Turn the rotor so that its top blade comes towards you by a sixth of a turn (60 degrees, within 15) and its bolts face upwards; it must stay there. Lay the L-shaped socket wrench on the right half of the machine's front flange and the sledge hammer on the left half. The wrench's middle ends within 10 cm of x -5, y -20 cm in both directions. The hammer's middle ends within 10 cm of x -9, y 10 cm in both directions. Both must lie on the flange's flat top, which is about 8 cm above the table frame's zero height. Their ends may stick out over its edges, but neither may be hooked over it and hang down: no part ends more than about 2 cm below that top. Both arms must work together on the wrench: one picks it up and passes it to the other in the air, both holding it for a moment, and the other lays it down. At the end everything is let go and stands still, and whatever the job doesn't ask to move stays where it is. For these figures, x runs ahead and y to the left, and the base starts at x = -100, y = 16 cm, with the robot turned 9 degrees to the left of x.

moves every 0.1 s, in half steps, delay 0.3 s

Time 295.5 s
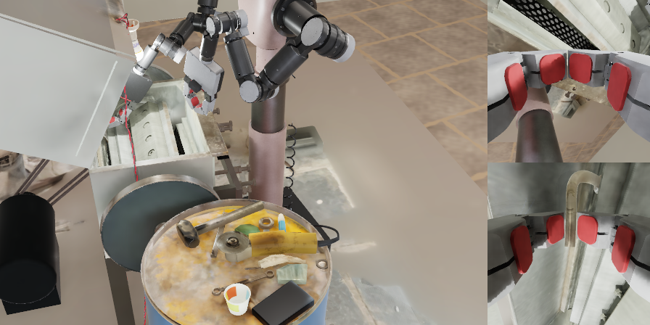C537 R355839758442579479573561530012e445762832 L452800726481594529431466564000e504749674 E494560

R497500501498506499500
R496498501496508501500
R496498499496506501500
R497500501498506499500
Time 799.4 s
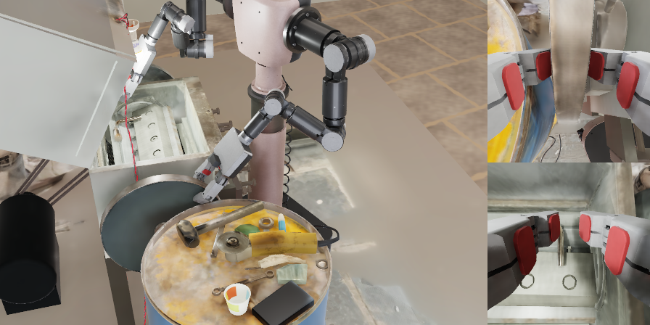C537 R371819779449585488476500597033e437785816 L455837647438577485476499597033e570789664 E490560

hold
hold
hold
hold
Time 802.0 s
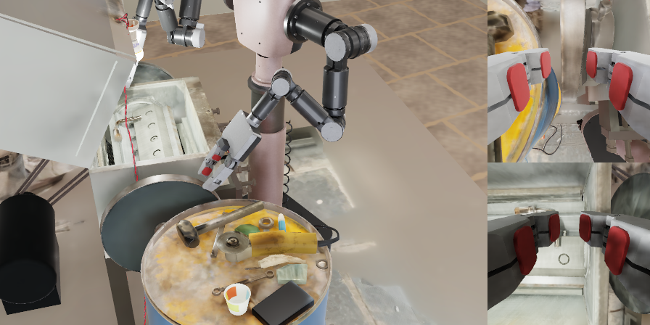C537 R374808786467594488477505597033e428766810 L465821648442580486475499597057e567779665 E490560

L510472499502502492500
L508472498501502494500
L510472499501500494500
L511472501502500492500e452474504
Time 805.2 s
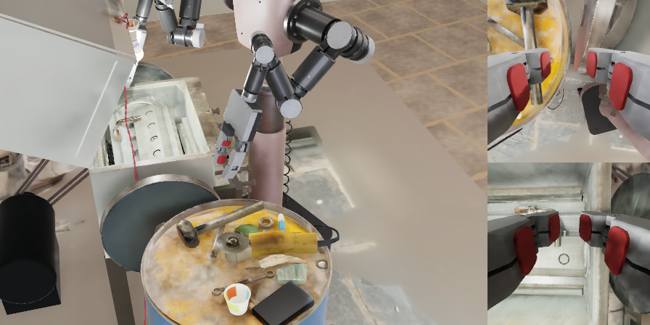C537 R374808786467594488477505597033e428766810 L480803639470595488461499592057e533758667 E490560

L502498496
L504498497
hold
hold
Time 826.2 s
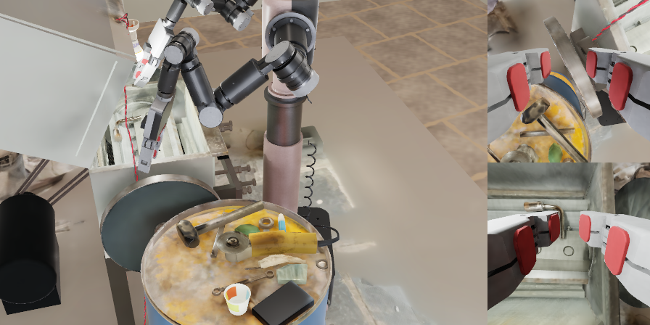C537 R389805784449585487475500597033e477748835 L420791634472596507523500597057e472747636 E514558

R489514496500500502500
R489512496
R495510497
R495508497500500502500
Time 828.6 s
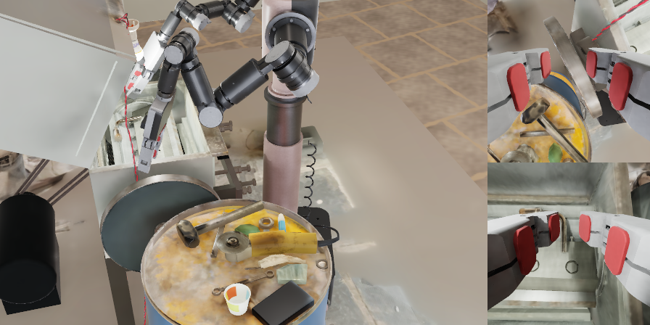C537 R381816780446583486475500597033e478750834 L420791634472596507523500597057e472747636 E514558

hold
hold
hold
hold
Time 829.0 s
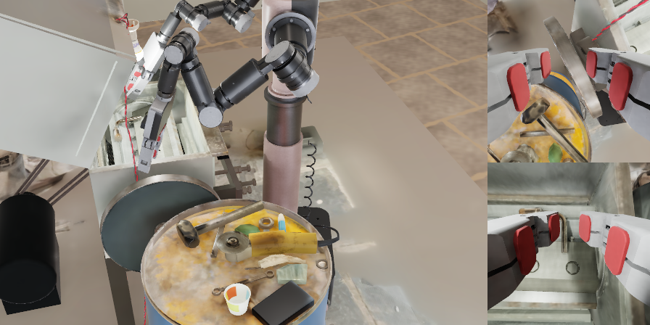C537 R380816779446583486475500597033e478749833 L420791634472596507523500597057e471747636 E514558

B504501499
B509503500
B514504500
B512504500
B508502500
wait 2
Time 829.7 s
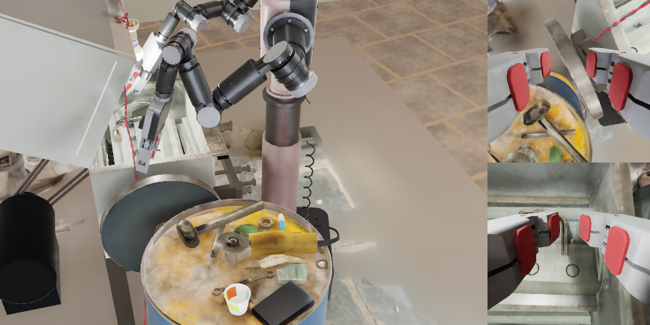C537 R378816779446583486475500597033e477749833 L418791634472596507523500597057e470747636 E514558

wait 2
L498500502e500500498
L494502509502504500500e504500493
L492504521502512502500e505504487
L491506533502520502500e508504481
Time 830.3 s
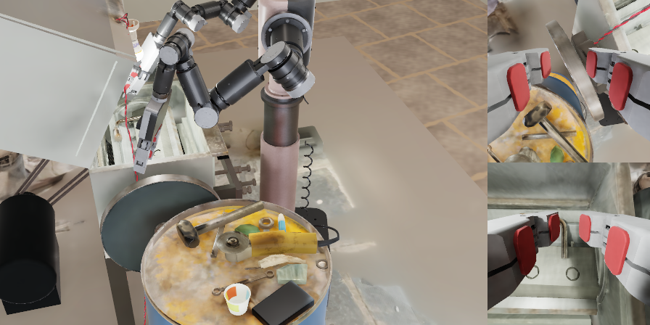C537 R377816778446583486475500597033e475749833 L417791633472596507523500597057e468747635 E514558

L493512543504526501500e510504473
L501516555506528499500e512504470
L514520568509530496500e515504468
L531524578512532492500e516504464
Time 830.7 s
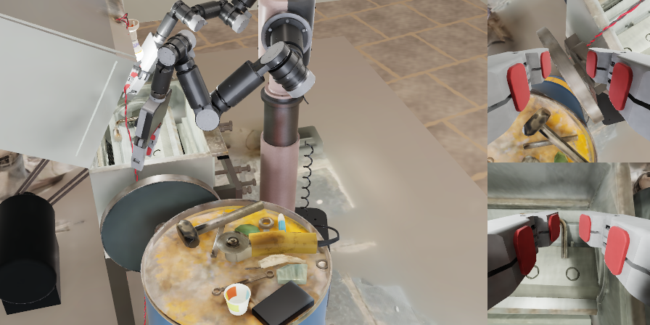C537 R377816778446583486475500597033e475749833 L415792639472595512535498594057e470747632 E514558

L550526584515534489500e518504463
L567526588515534485500e520502463
L583522589518530483500e520502463
L600518587521528480500e522502466
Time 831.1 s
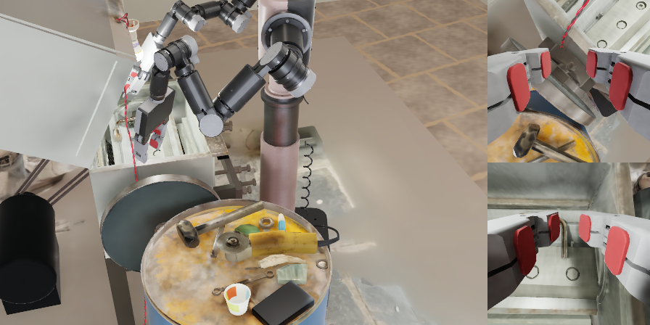C537 R377816778446583486475500597033e475749833 L419796656480594527556489582057e473748625 E514558

L608512580519526475500e519498467
L612502570519522475500e516496471
L606494561517516475500e518498473
L596490549515512477500e515496479
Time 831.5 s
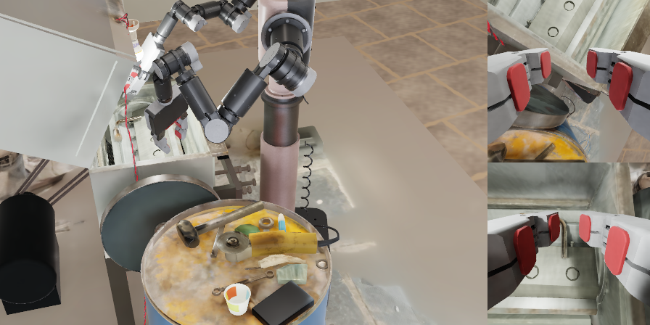C537 R377816778446583486475500597033e475749833 L435800674498591541569472566057e477749618 E514558

L580488537512510480500e514496482
L560488527509508486500e509496486
L532492513506504491500e506498493
L511498504e503500496
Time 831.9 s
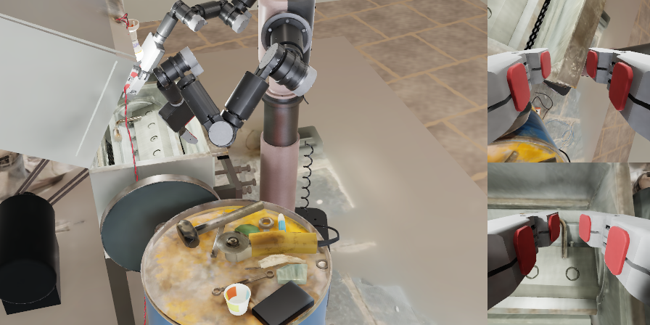C537 R377816778446583486475500597033e475749833 L460799689522582553570449550057e480748612 E514558

hold
hold
hold
hold
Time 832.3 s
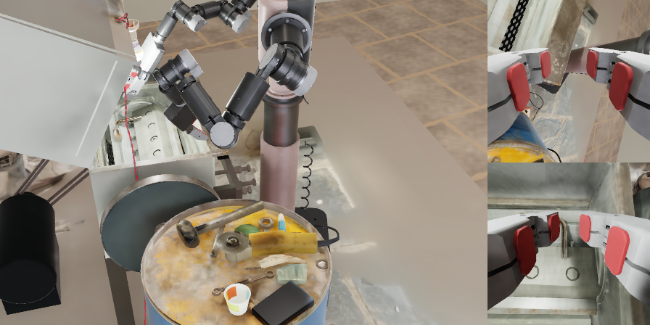C537 R377816778446583486475500597033e475749833 L466797692528578556568443546057e482748610 E514558

L498500508502500502500e502502502
L492502529509504506500e503512507
L484504558518506510500e505526515
L476504583528506514500e512540523
L471502600533508517500e517550528
L464498613538506522500e522556533
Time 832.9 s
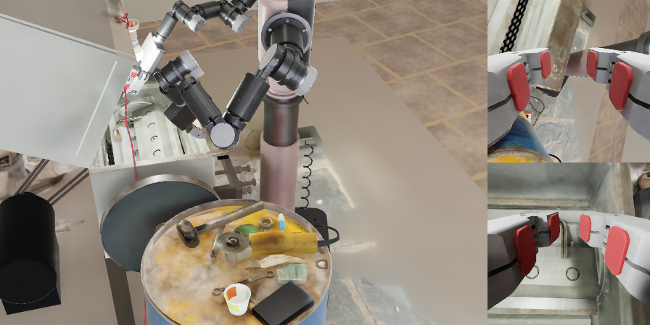C537 R377816778446583486475500597033e475749833 L465798696526576559571443542057e482750611 E514558

L455494617541502529500e533562538
L449492614540498531500e540564543
L441486606540494533500e545562546
L433484594535490536500e551558548
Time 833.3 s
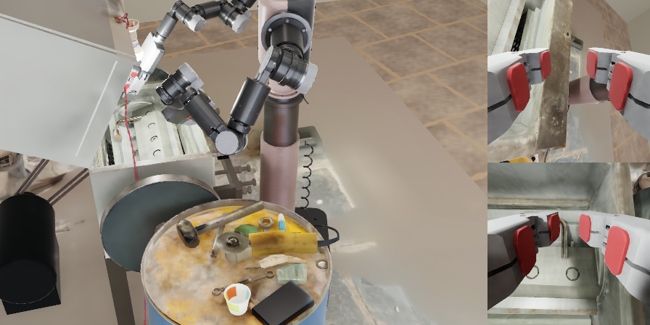C537 R377816778446583486475500597033e475749833 L457798719518561577582447523057e486761618 E514558

L429484577531484537500e558554547
L429486557527480538500e562548546
L429490538521478535500e562540546
L434494523514478530500e555532542
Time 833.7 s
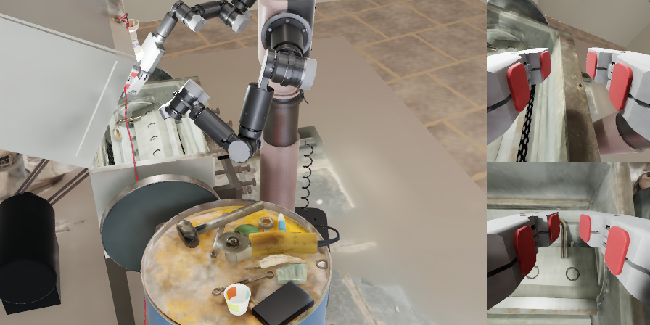C537 R377816778446583486475500597033e475749833 L442795741498539592593468516057e496774628 E514558

L441498508509478526500e550524535
L453500500506480522500e543518529
L466502497503486515500e532510521
L482502498502492509500e516504512
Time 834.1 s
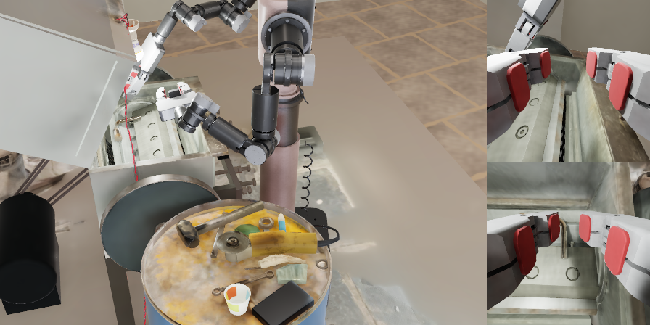C537 R377816778446583486475500597033e475749833 L426793748474523594595491528057e508782637 E514558

L494500499e507502504
hold
hold
hold
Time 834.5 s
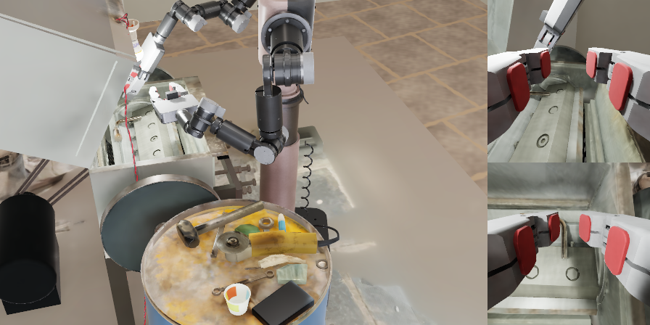C537 R377816778446583486475500597033e475750833 L419792748463517591593500537057e515785641 E514558

hold
R502512498500500502500
R505522497
R507528497500500502500
R505526497
R504518499500500502500
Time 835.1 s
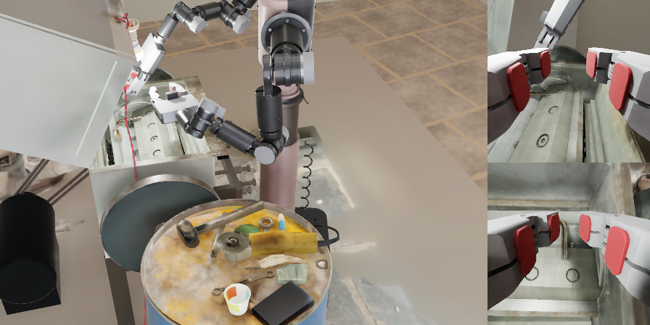C537 R377818778445582486475500597033e476751833 L419792748463517591593500537057e515785641 E514558

R504516499
R506520499
R504518499500502502500
R502518498e516520493
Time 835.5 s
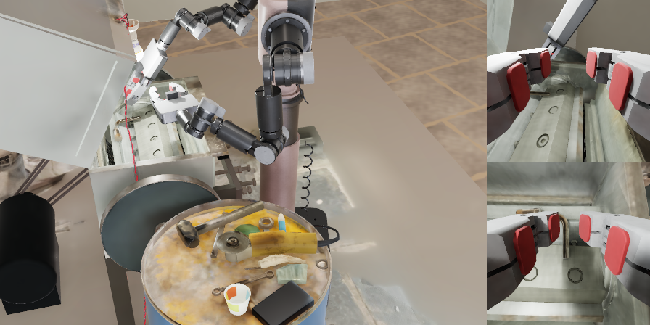C537 R378822777443581485475500597033e478755833 L419792748463517591593500537057e515785641 E514558

R504518499e516518491
R505514495
R505510497
R504510499500500502500
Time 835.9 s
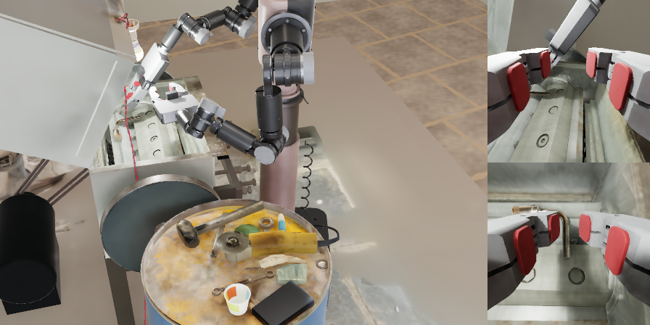C537 R378826777442580486476500597033e480758833 L419792748463517591593500537057e515785641 E514558

R502510498
R502510500
R502508500
R502508498
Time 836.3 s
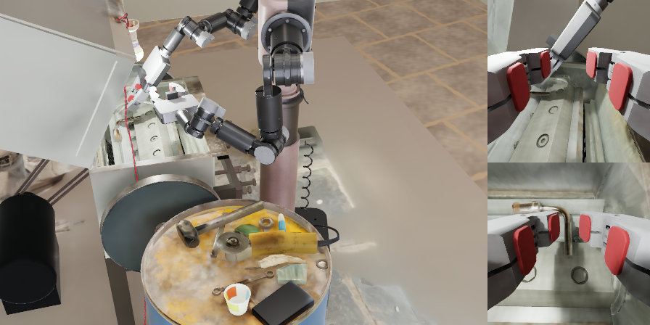C537 R379829776442580485476500597033e482760833 L419792748463517591593500537057e515785641 E514558

R502506498
R502506500500500502500e511510496
R500506500e511512496
R502506498
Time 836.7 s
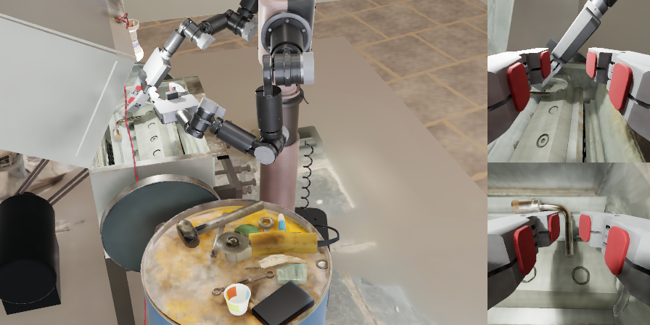C537 R380830776442580485476500597033e483761833 L419792748463517591593500537057e515785641 E514558

R502504498
R502504500
R502504500
R500504498
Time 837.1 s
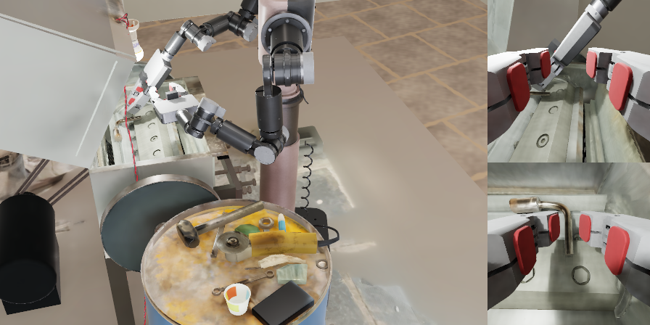C537 R380832776441579485476500597033e484762832 L419792748463517591593500537057e515785641 E514558

R500504498
R502504500
R502504500
R502504500
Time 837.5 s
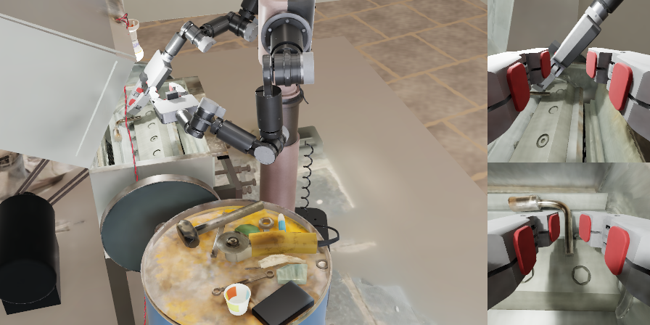C537 R380833776441579485476500597033e484763832 L419792748463517591593500537057e515785641 E514558

R500504500500500502500
R500504500
hold
hold
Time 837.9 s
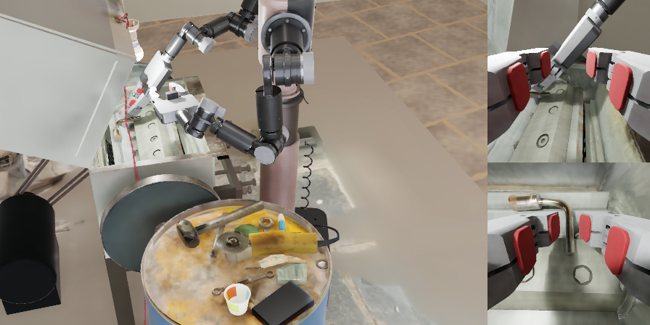C537 R380834776441579485476500597033e485763832 L419792748463517591593500537057e515785641 E514558

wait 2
R500502500
R500504500
R500504498500502502500
R500504498
